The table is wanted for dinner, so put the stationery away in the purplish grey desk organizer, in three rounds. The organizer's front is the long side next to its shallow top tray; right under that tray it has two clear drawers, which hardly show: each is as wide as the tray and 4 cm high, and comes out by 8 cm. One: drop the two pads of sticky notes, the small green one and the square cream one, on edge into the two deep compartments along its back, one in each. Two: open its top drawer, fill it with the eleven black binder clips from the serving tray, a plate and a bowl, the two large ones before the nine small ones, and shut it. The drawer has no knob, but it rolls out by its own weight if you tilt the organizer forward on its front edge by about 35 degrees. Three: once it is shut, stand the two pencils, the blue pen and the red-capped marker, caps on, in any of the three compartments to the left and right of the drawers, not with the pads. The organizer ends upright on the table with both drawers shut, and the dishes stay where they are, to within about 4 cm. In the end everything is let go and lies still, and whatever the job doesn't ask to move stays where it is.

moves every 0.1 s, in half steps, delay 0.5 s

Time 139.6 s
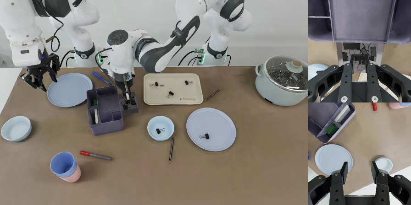C555 R408651373494600499450496414048e398585493 L473698393501600501473499596024e567611464

L501528482500506500490
L499524484500508500490
L499522486500508500490
L496520488500508502490
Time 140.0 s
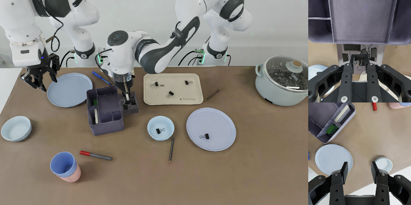C555 R408651373494600499450496414048e398585493 L473699392500600500474500596024e567611464

L496518488500506502490
L496518488500506502490
L498518490
L498514492
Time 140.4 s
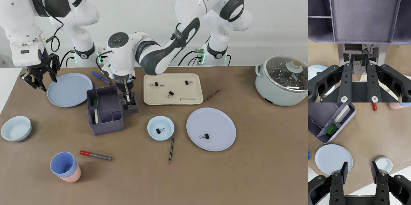C555 R408651373494600499450496414048e398585493 L473700392501600501474500596024e567611463

L498506496
hold
L498494498
L498494500
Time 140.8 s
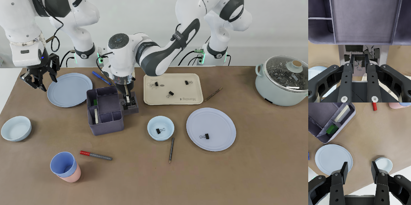C555 R408651373494600499450496414048e398585493 L473701391500600500475500597024e567612463

L498494500
hold
hold
hold
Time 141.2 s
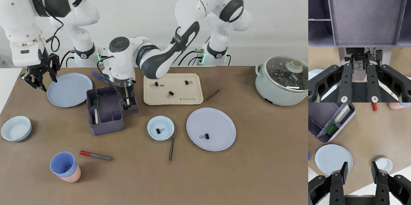C555 R408651373494600499450496414048e398585493 L473703390500600501476499597024e567613462

hold
L500500504
hold
hold
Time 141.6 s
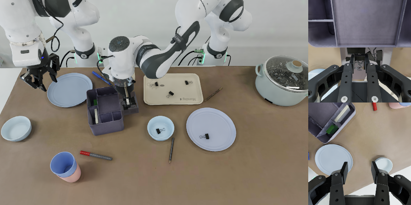C555 R408651373494600499450496414048e398585493 L473702390499600500476500597024e567613462

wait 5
L500500500500500500514
L500500500500500500509
L500484500500500500509
L500468500
L508442506
L513422515
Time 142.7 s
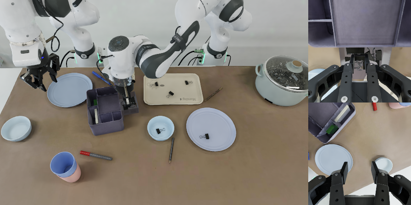C555 R408651373494600499450496414048e398585493 L473702390500600501477499597024e566613462

L546434546
L575454575
L608488610502502500514
L635516631502502500514
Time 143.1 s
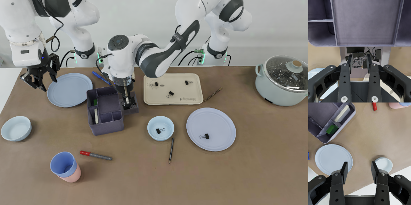C555 R408651373494600499450496414048e398585493 L473700390500600501477499597033e567612463

L651536642500500502513
L661548644
L663554644496498502500
L663558640
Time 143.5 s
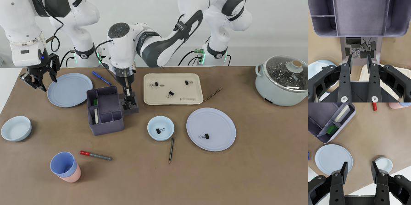C555 R408651373494600499450496414048e398585493 L476691394501600500477500597034e570607467

L657556634494498502500
L651552626494498502500
L634542607494498502500
L619534589492496504500
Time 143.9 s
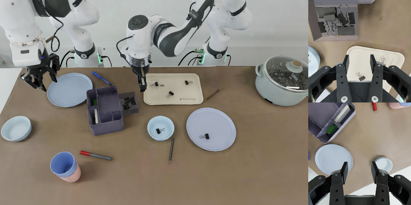C555 R408651373494600499450496414048e398585493 L491695412501600503479498598047e580594483

L590522564492496504500
L566516545492496506500
L543508526494496506500
L528504513496496508500
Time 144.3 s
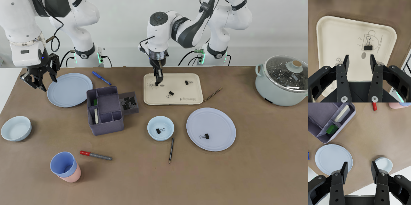C555 R408651373494600499450496414048e398585493 L510703431502600504481497598047e587587503

L518502507498496508500
L514502505498496508500
L514502505498496508500
L512502504498496506500
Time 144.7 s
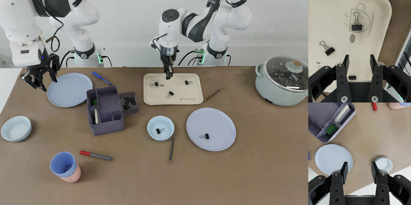C555 R408651373494600499450496414048e398585493 L521707441503600502481499598047e591586516

L514502505498498504500
L512498502
L506498502
L502498502
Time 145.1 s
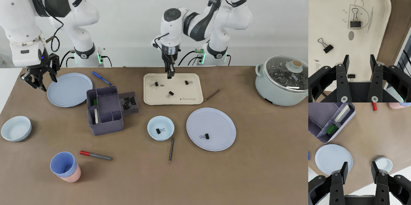C555 R408651373494600499450496414048e398585493 L522707442503600501481499598047e592586519

hold
hold
hold
hold
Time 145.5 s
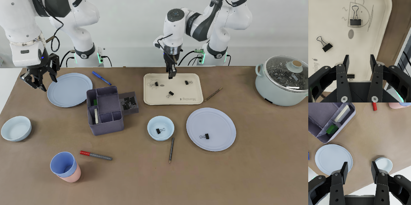C555 R408651373494600499450496414048e398585493 L524708442501600501480499598047e593586520

hold
hold
hold
hold
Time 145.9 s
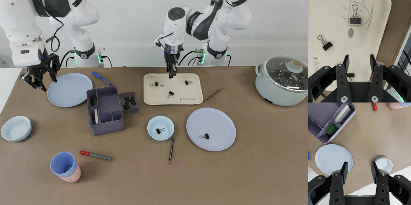C555 R408651373494600499450496414048e398585493 L524707442500600500480500598047e593586522

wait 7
L496498496
L496496496
L498496496
hold
hold
hold
hold
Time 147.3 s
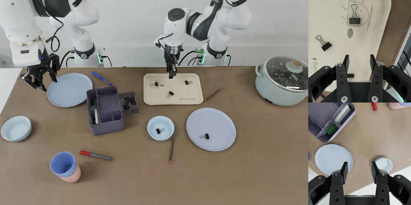C555 R408651373494600499450496414048e398585493 L524708442501600501480500598047e593586521

L520502499
L538506497
L578512493
L616518494
L636524495
L640526499494498502500
L606534504492498502500
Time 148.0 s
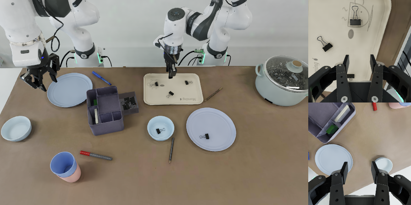C555 R408651373494600499450496414048e398585493 L524707442500600500480500598047e593586521

L574542511492498504500
L540540514492500502500
L522536513494500502500
L512522508
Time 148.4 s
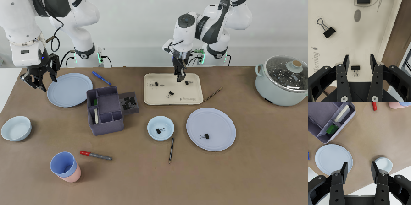C555 R408651373494600499450496414048e398585493 L537712439501600504480497598047e595586521

L508514508
L504508506
L504506506
L504506506
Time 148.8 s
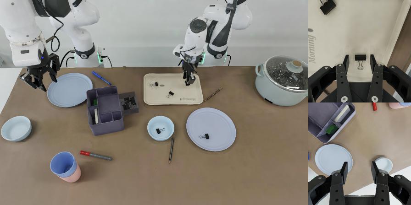C555 R408651373494600499450496414048e398585493 L547718439501600502479499598047e596586523

L504506506
L504506506
L504504506
L502500504500500502460
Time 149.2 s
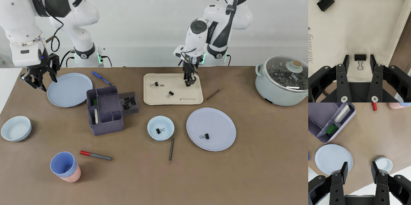C555 R408651373494600499450496414048e398585493 L548719439501600501479499598047e596586523

L502498502500500500460
L500496500500500500460
L502498504500500500473
L502498504500500500476
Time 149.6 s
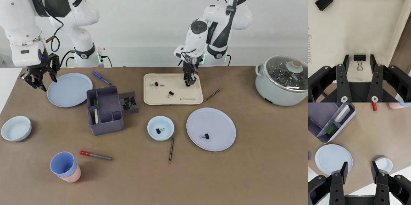C555 R408651373494600499450496414048e398585493 L548720440501600500479500598047e596586523

L502498504500500500476
L502498504500500500476
L502498504
L504498504
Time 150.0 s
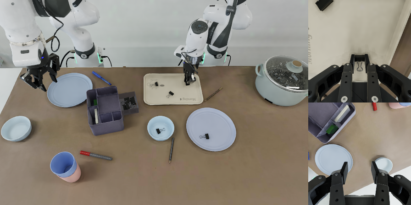C555 R408651373494600499450496414048e398585493 L548720439500600500479500598024e596586523

L504498504
L502498504
hold
hold
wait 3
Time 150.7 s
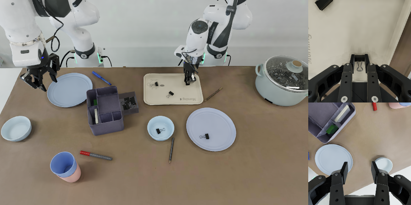C555 R408651373494600499450496414048e398585493 L549720440500600500479500598024e596586524

hold
L498480498
L498462496
L471436479
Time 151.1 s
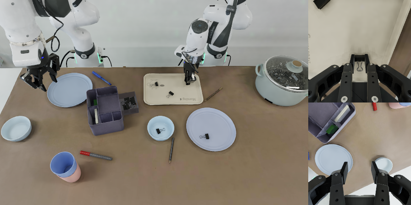C555 R408651373494600499450496414048e398585493 L549720440500600500479500598024e596586524

L442414460
L400412434
L369420417500496500490
L350436404502494498490
L342452392504494496490
L338464382506494496490
